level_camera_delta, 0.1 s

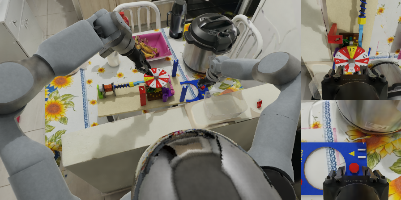R 315 988 706, -4 96 27, 99 0 16, 46. L 0 680 573, 48 87 11, -20 -1 98, 42. Camera 1019, 0 85 53, 100 0 0

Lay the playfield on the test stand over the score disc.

R501505501500500500483 L500500500500500500501
